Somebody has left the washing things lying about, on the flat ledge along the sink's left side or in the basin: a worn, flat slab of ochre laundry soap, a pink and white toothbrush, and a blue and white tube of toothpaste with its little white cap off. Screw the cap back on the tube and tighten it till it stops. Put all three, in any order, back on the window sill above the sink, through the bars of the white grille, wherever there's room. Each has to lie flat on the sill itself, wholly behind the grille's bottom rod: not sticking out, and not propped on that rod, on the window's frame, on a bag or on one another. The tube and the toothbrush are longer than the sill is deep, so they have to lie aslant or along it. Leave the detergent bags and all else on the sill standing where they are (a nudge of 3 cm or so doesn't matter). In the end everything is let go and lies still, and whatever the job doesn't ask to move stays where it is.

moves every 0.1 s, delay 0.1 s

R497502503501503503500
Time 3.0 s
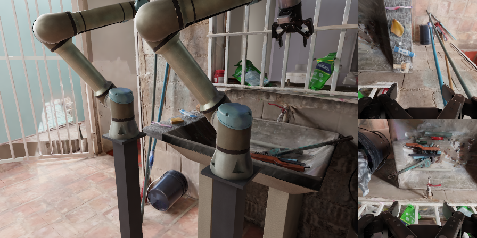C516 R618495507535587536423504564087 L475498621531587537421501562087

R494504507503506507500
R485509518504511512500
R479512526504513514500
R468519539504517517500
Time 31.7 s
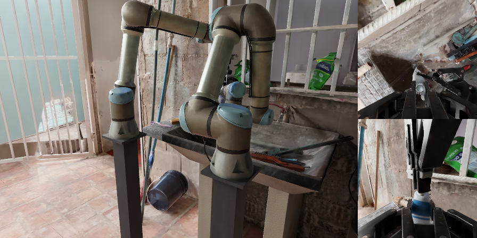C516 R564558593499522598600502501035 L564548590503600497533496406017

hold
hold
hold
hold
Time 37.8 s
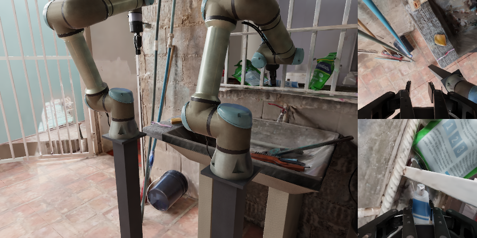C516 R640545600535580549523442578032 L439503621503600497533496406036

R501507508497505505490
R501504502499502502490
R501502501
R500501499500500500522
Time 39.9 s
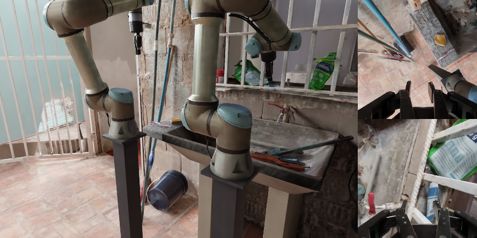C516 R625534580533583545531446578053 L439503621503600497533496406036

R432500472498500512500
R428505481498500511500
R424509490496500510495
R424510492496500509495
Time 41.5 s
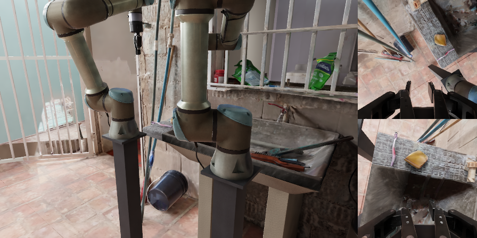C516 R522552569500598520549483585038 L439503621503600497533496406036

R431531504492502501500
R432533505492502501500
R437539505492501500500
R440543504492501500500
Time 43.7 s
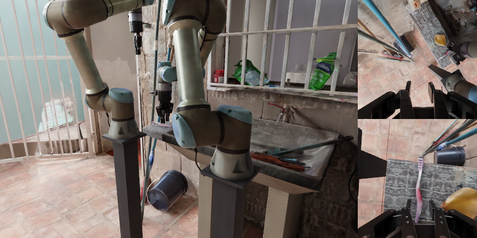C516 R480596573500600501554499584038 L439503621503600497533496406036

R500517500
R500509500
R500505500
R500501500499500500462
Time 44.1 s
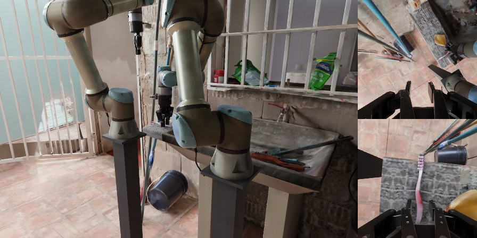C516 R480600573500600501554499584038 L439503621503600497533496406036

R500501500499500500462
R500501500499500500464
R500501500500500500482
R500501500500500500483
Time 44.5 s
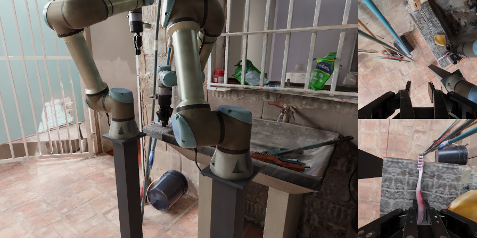C516 R480601573500600500554500584016 L439503621503600497533496406036

R500501500500500500483
R500501500500500500483
R501501500
R503492500501502500490
R505482499502503501490
R513465496505507503490
R520455494506509504490
R535448490509513505490
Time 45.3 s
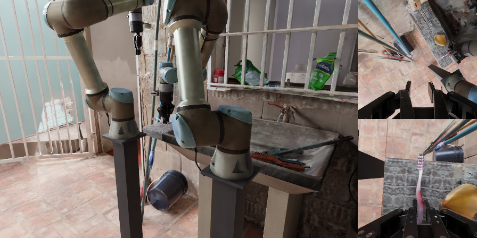C516 R483593572498600504559498581016 L439503621503600497533496406036

R546447488510515506490
R557451484512516506490
R560455485512516505490
R564461484512515504490
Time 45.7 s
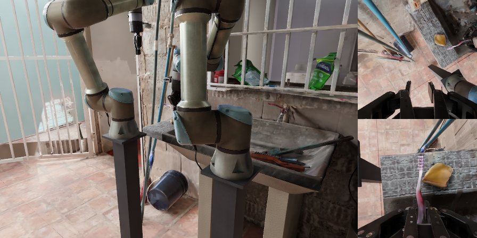C516 R499575567493598517573493568016 L439503621503600497533496406036

R565463484512515504490
R568467483512515503490
R568469483512515502490
R570471483512514501490
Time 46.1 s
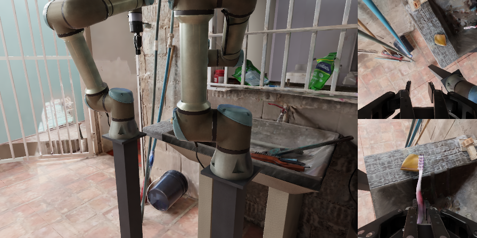C516 R523563561493594533585488552016 L439503621503600497533496406036

R570472483512514501490
R571475484512514500490
R571476484512514499490
R572478485512513498490
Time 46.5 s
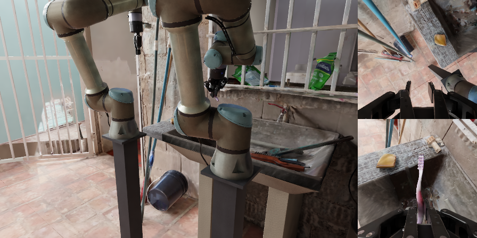C516 R548553555500588548592482534016 L439503621503600497533496406036

R573478485512513498490
R574480486511513498490
R574481486511513497490
R574482487511513496490
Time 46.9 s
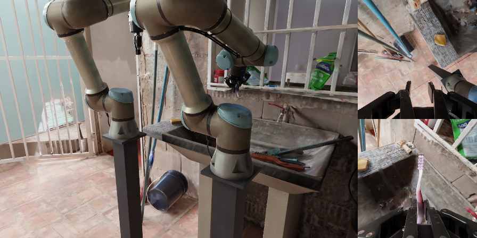C516 R575546550511580559596476515016 L439503621503600497533496406036

R574483488511513495490
R575484489511513495490
R575486491510513494490
R576488493510513494490
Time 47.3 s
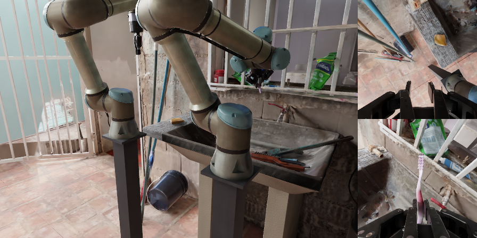C516 R602539546526570567595469495016 L439503621503600497533496406036

R576489495510513493490
R577490500510513492490
R576491504509513491490
R565495511507512492490
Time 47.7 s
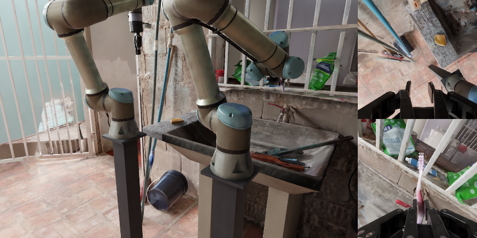C516 R629536545543558569589462476016 L439503621503600497533496406036

R554498514506510493490
R533500515504507496490
R523501512502504497490
R509500507
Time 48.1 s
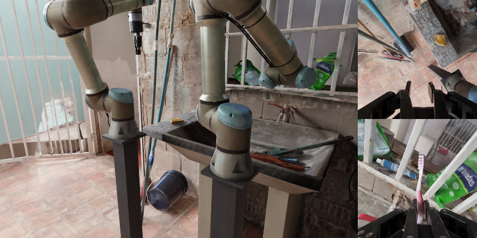C516 R647535549555550567583457463016 L439503621503600497533496406036

R505500503
hold
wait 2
R504500505498501501490
R507501510495501501490
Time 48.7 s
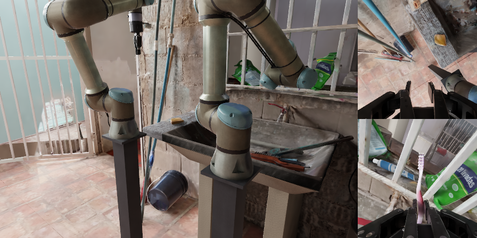C516 R649535550556549566582456463016 L439503621503600497533496406036

R511501517491502502490
R511501519489501502490
R512500521488501503490
R510501521488501502490
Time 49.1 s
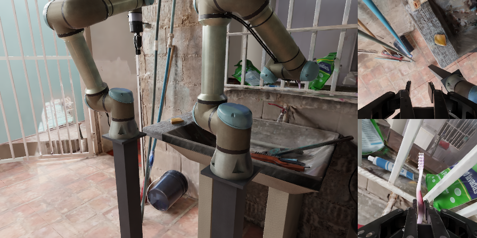C516 R652535556556557560582455466016 L439503621503600497533496406036

R509500522488500501490
R508500522488499500490
R507500523487496499490
R506500523487494497490
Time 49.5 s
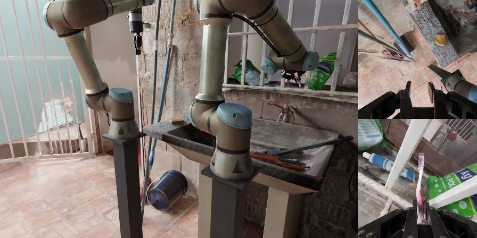C516 R656535564556566550583451473016 L439503621503600497533496406036

R504501524486490495490
R504501524487487494490
R503504523488482494490
R503506522490478495490
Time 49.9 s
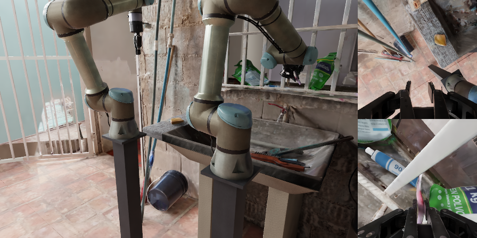C516 R658535572554571546582443493016 L439503621503600497533496406036

R503510519491476496490
R505512516492476496490
R506514512491476495490
R506514510489477494490
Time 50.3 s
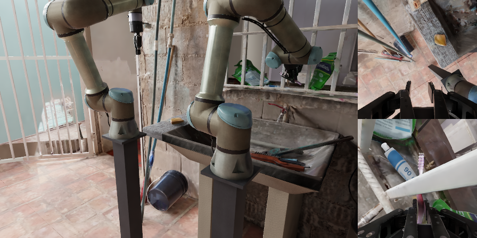C516 R659539579543574552576439523016 L439503621503600497533496406036

R507514505487479492490
R507514502485480492490
R508515497483482492490
R508514495481483493490
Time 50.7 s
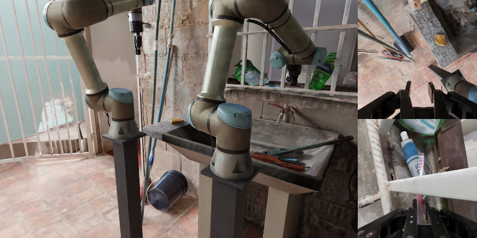C516 R661543581536578550560439552016 L439503621503600497533496406036

R505514493482485496490
R504513493483487500490
R502510495488491502490
R502506497492495501490
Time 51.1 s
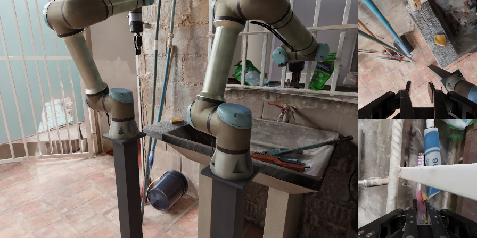C516 R664548578531587538547451573016 L439503621503600497533496406036

R500503499497498500490
hold
R499501500500500500514
R499501500500500500512
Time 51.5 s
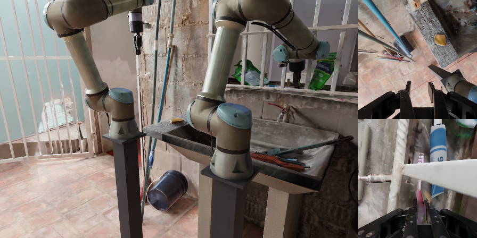C516 R664549578530589535545454577016 L439503621503600497533496406036

R499501500500500500512
hold
hold
hold
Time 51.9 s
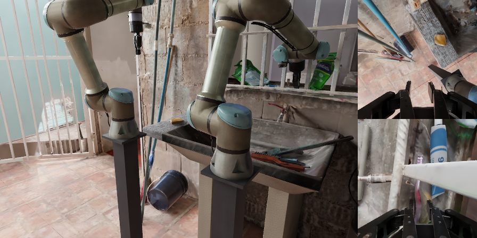C516 R664549578530589535545454577028 L439503621503600497533496406036

R498491498
R496482495
R491472489
R489468485
R479472472
R470478462
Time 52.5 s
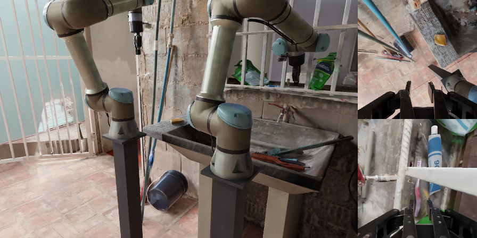C516 R660540574530589535545454577028 L439503621503600497533496406036

R462482452
R461482451
R450487459498495501500
R440492470495490502500
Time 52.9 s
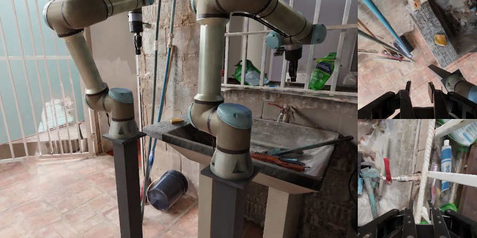C516 R647534558530589535544454577028 L439503621503600497533496406036

R430499488493487502508
R428504499493487502508
R426508509494488501515
R427509511494488501508
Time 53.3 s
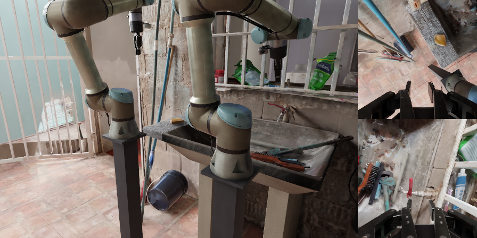C516 R622533553523592532533462586037 L439503621503600497533496406036

R428511515494488500514
R428512516494488500507
R429514518494488500513
R429515518494489500507
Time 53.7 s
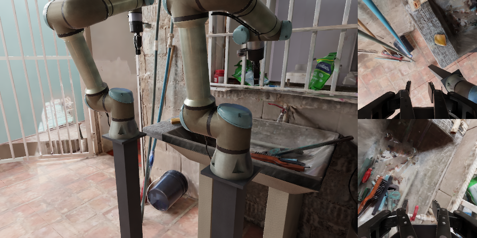C516 R596537559518594528520468593052 L439503621503600497533496406036

R431516520494489499512
R430517520494489498506
R431518522494488498511
R432518523494488498506
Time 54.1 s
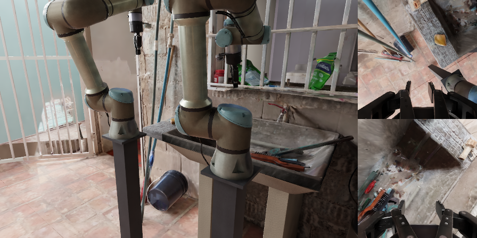C516 R571543566515596523506476597064 L439503621503600497533496406036

R433519523495488498512
R433520523495489498507
R433522523495488497513
R434523525495488497506
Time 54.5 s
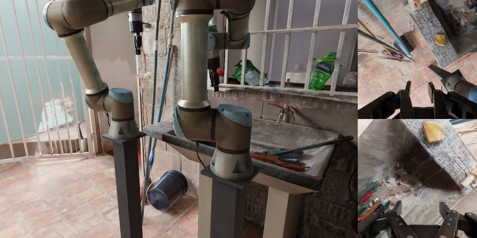C516 R546550574515597519491482598077 L439503621503600497533496406036

R435526523495488496510
R436526525495488496500
R437530524495488496500
R438532524495487496500
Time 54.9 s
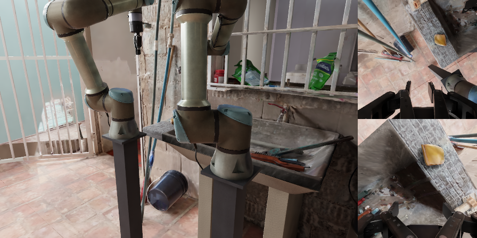C516 R523559583517597515475489596087 L439503621503600497533496406036

R442539522496487495500
R445541522496487495500
R459543517497489496500
R470541513497490496500
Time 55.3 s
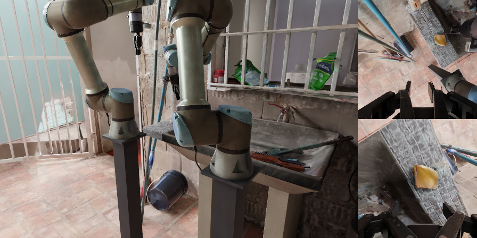C516 R502573591520597513460496591087 L439503621503600497533496406036

R485532507498493497500
R490523504499495498500
R497510502
R498505501
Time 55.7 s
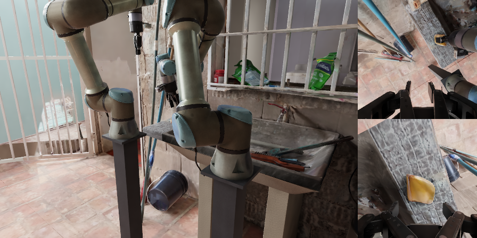C516 R496584593522597513452499588087 L439503621503600497533496406036

hold
hold
R500509501
R500517502
R500530502
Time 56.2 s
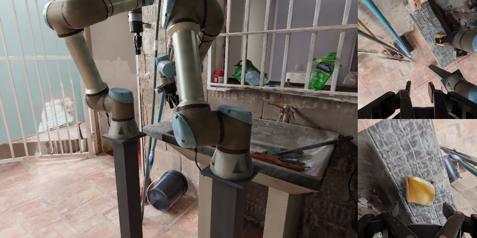C516 R495586594522597513452499588087 L439503621503600497533496406036

R499536502
R500534501
R500527501
R500519499
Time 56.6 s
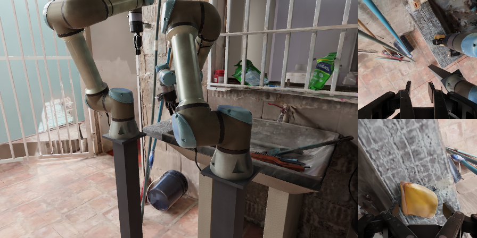C516 R495597594522597513452499588087 L439503621503600497533496406036

R500516500
R500509499
R500505500
R501501499500500500460
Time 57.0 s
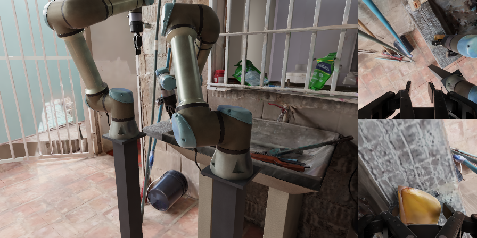C516 R495602594522597513452499588087 L439503621503600497533496406036

R500500500500500500460
R500500500500500500460
R500500500500500500460
R500500500500500500460
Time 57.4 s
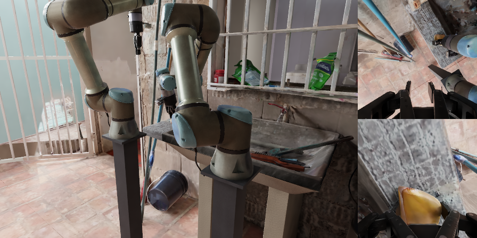C516 R495602594522597513452499588079 L439503621503600497533496406036

R500500500500500500460
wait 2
R503490499500499501490
R506481497501498502490
R516464492504495504490
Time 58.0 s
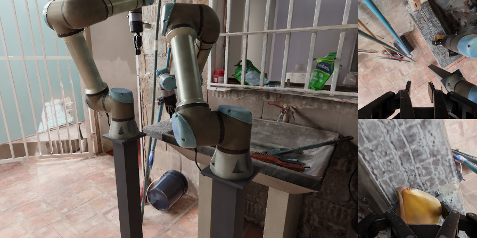C516 R496601594521597513451499587079 L439503621503600497533496406036

R524456487506493505490
R539449480508491504490
R548450476509490504490
R558455472511489502490
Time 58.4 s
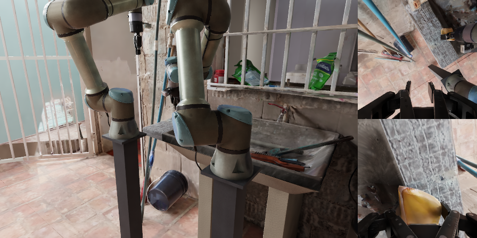C516 R505586589515596522444490582079 L439503621503600497533496406036

R560459471512489501490
R563464469512489497490
R563466468512489496490
R565469468512489494490
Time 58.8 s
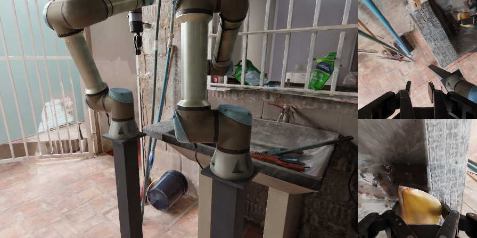C516 R527571578511592537433479571079 L439503621503600497533496406036

R565470468512490493490
R567472468512490490490
R567473468512490489490
R568475468511491487490
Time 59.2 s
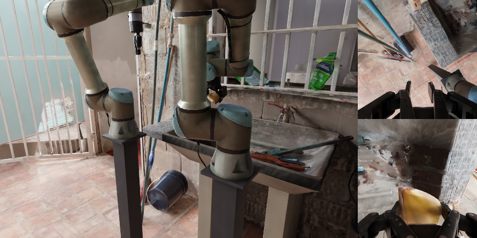C516 R551561566514584552422477558079 L439503621503600497533496406036

R568476469510491486490
R568478468509492483490
R569478468509492482490
R569479468508493480490
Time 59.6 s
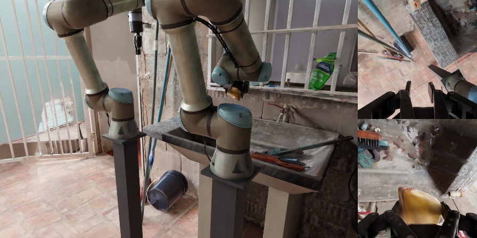C516 R575552555522574564412486546079 L439503621503600497533496406036

R571479469507493479490
R570481469506493477490
R571481469505494477490
R571482469503495475490
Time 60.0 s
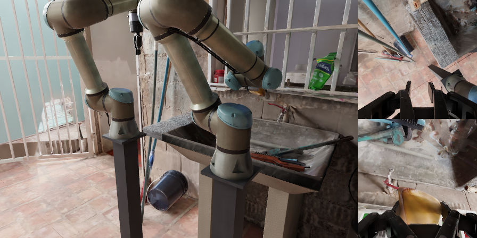C516 R600545543534560572408506538079 L439503621503600497533496406036

R571482470502496474490
R572484470500497472490
R572485471499497472490
R573486472497498471490
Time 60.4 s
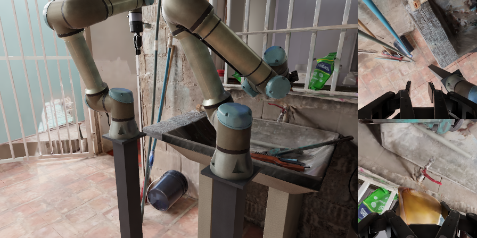C516 R626539533548545576413536533079 L439503621503600497533496406036

R574485473496498470490
R574486474493500469490
R574487475492501468490
R575488478489502467490
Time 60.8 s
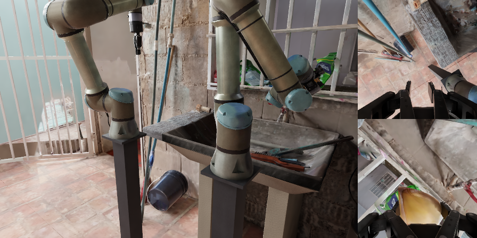C516 R653533523561529574433568529079 L439503621503600497533496406036

R576490480488503466490
R573491487485504466490
R569494492484505467490
R554497502485505472490
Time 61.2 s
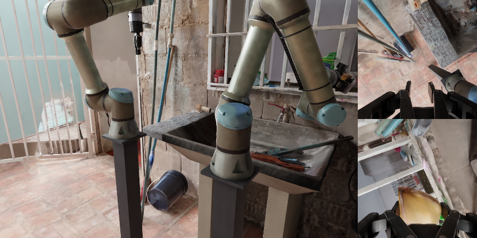C516 R680529516572512568468593517079 L439503621503600497533496406036

R544500507487505477490
R526501510491503485490
R518501508493502490490
R507500504497501496490
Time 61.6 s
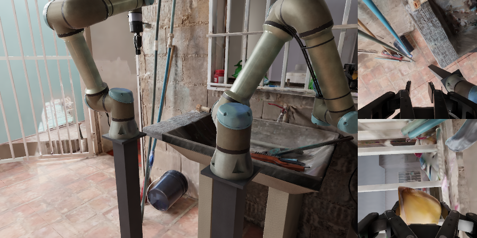C516 R694529518578502563495600503079 L439503621503600497533496406036

R503500502
hold
hold
hold
